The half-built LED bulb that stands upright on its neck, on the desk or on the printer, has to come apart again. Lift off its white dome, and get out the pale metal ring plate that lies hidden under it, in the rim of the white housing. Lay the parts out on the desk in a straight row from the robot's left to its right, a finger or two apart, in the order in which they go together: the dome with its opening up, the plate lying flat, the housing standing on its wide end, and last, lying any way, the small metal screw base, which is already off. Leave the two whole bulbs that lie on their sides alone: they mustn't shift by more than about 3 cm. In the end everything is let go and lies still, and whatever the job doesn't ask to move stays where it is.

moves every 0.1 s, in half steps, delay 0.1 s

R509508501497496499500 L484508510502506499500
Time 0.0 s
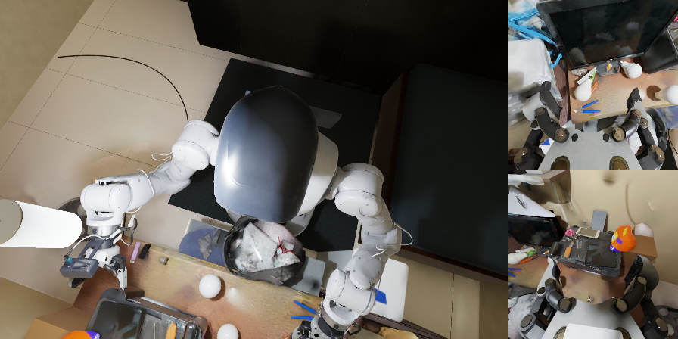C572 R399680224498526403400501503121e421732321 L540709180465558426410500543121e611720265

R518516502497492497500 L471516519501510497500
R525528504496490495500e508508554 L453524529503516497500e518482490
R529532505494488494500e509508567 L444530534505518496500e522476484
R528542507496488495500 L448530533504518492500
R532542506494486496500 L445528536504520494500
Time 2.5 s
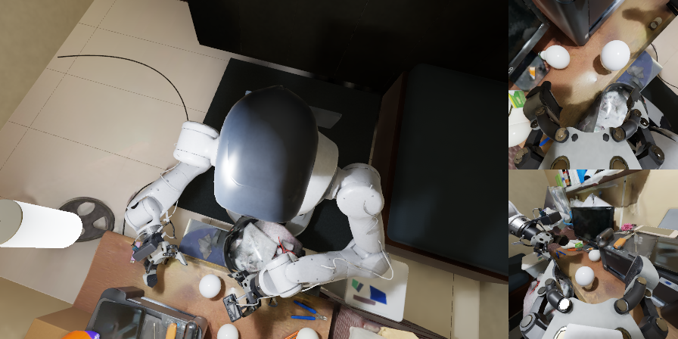C572 R436716228553493415417514447121e444738346 L483739216440574470456501590121e594718248

R522522503495492498500e476490521 L465518521501512497500
R525530504499488498500 L462518526503512497500
R518524502499490496500 L470514517503510497500
R513520502499494498500e461482522 L476512515501508497500e482492485
R511518502 L486508509e493490486
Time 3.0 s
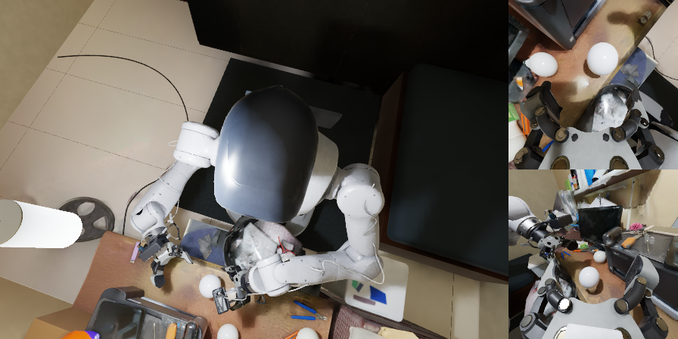C572 R440719229558487419420514441121e439736350 L475743221439576477464500593121e589718246

R510514503500496500500 L488506508499506498500
R507510502e474486511 L489508506
R507512502500496500500e467484514 L487506507502504499500
R508514504 L489506506
R507512502 L489504506500504500500
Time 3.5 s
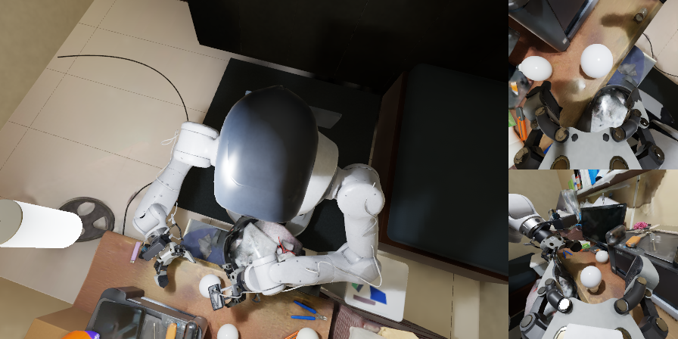C572 R442721229560487421422513439121e433733353 L472745222439576479468500595121e587717244

R507508502499496498500e474484509 L489506506
R507508502e463480511 L491504505501504497500e493490487
R505514502 L495502504e497488486
R503508503
Re489492504
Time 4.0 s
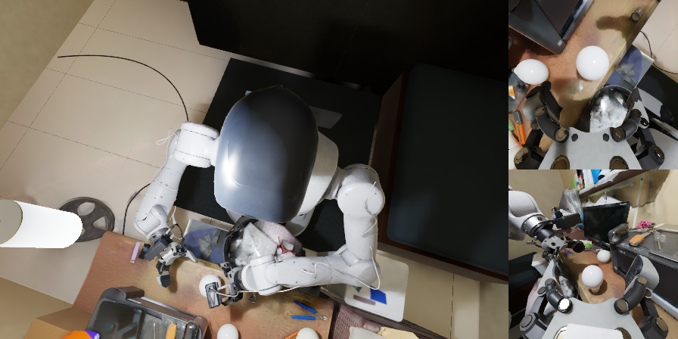C572 R443722229561486422423514437121e429730354 L470745224439577481470500595121e585716242

Re489494504
R503504501
hold
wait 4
R500500500503498497500 L488512496
R500500500506498494500 L478524491
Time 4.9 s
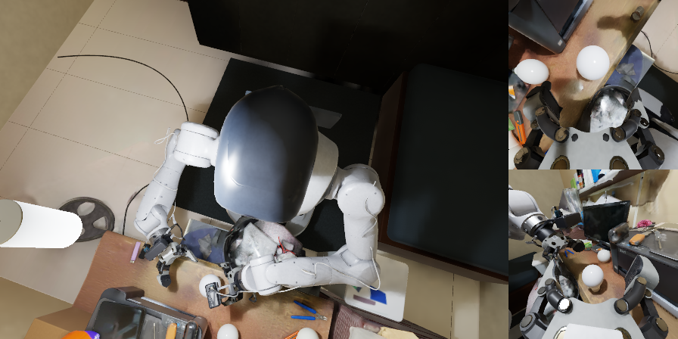C572 R443722230561486422424515437121e426728355 L470746223439577481470500595121e584716242

R500502500512496487500e448466510 L464538489500500500487
R500502500517494481500e436456510 L455548486500500500487
R503508503512494492500 L470534493500500500491
R501508502514496491500 L475530494
R500504500519494481500e456464501 L467538490
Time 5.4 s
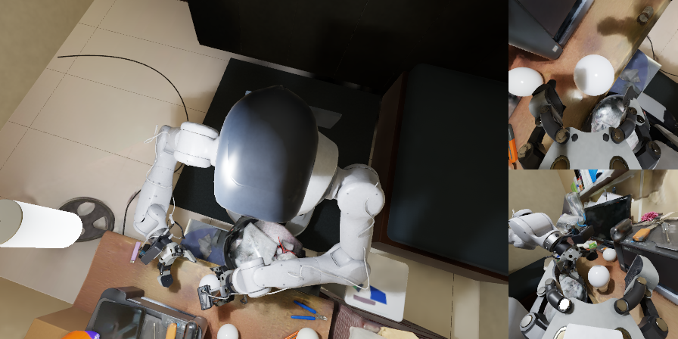C572 R443722229562486422428531438121e416722356 L462755220439577481470500595108e578718243

R503504501520492478500e451458498 L468542492
R501508502522492479500 L475534494
R500506500522492479500 L484518497500500500460
R500504500520492478500 L494506500500500500460
R500502500520494478500 L498502501500500500464
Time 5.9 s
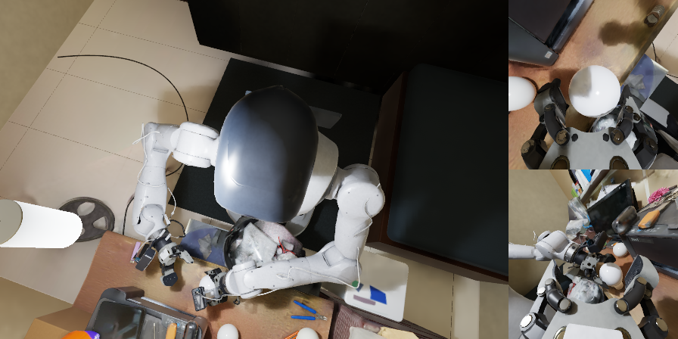C572 R443722229564487424442557441121e407714355 L456762218439577481469500595088e573719244

R498502501520494478500 L498502501500502500473
R500502500520492478500 L498482501500502500473
R500504500521492480500 L501464502500500500473
R500502500519494481500 L503438497499500509490
R497502499519494481500 L509426495500500517490
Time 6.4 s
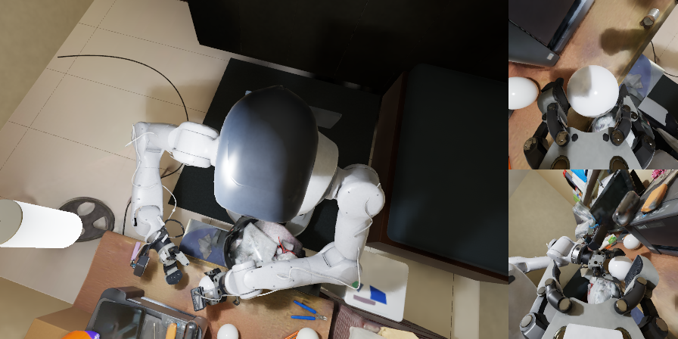C572 R443722230565487425460577451121e402709353 L456756219437576481470499596088e575718244

R497502499512496487500e499502496 L509446495501500515490
R501500497512496487500e503506497 L516464497502500523490
R503496497516496480500 L522470497503502533490
R509500497519494476500 L532474493504500535490
R516502497519492476500 L532472493502500535490
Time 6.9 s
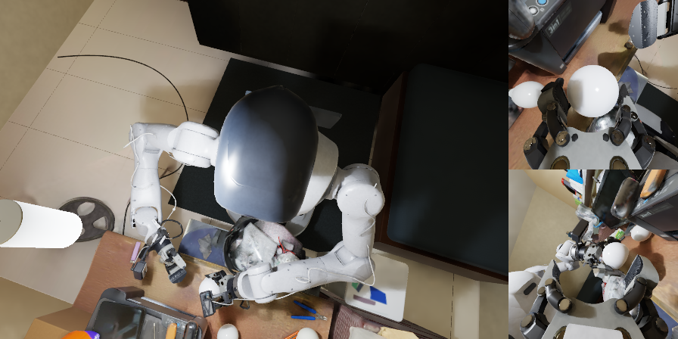C572 R444723229567487427476590462121e401709351 L460744217421558483473491596088e586719247

R524502496519492476500 L532472493502502535490
R529500492520494478500 L533474493504500535490
R540500492519494476500 L533474491504500535490e547512545
R546498492517492475500 L532474493502500537490e541510545
R552498490517492475500 L533474491504500537490
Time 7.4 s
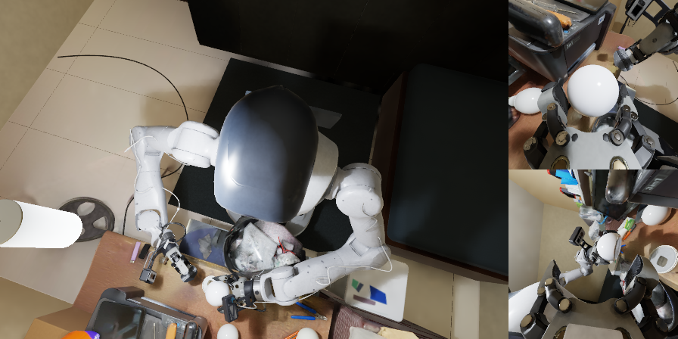C572 R452724228568486428498598480121e402711349 L467735216405528485480482596088e600721256

R555496487519494476500 L533478493504500535490
R557496488519494476500 L532476489504500535490
R556496489517492475500e529538486 L531478491504500535490
R553496488517494475500e531538485 L530478488503500533490
R547496488514496478500 L526482491501500527490
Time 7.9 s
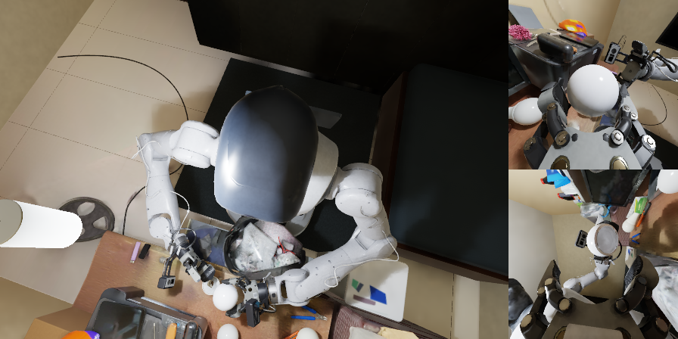C572 R465725225569485429519598499121e406718346 L475728215401496488489474596088e605722263

R535494492509496484500 L520486491501500521490
R527496493508496487500 L516488497502500518490
R523496494507498489500 L513488495502500516490
R521498495507498489500 L511490496501500515490
R518496496505498490500 L509492497502500512490
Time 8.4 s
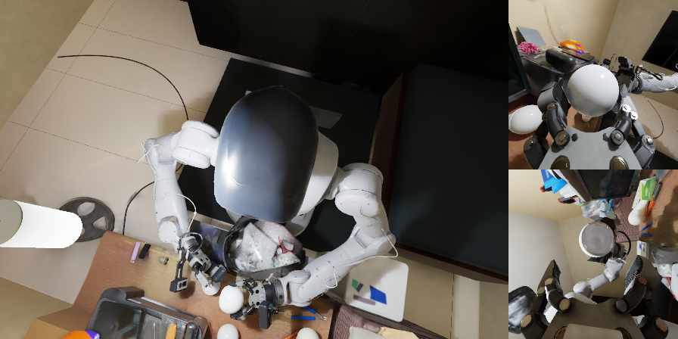C572 R473725223570484430530595508121e410722343 L479724213403479488494472596088e605724265

R515496495504498492500 L508494497501500508490
R509498495 L506496498500500506490
R507498495503500497500 L506494498500500506490
R509498495504500494500 L506494498501500508490
R512496498504498492500 L508492497501500508490
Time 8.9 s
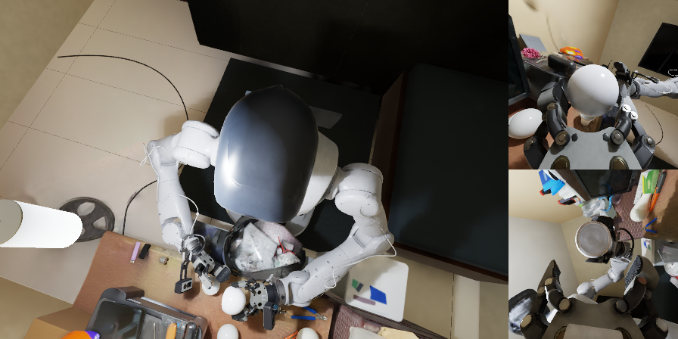C572 R475725223570483430534593511121e412724342 L480722213405472488497471596088e604724266

R509496497 L506494498500500506490
R503498497
hold
hold
hold
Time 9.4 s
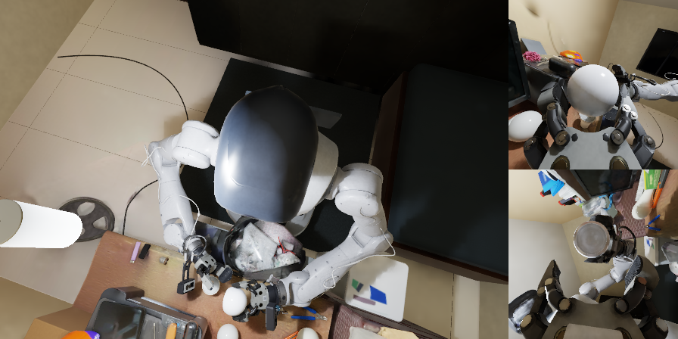C572 R476725222570482430536593512121e413725340 L481722213405470488497470596088e604725266

hold
R512494485500500500484
R524490472500500500484
R536484458499500498490
R544482449
R530484464
R524486472
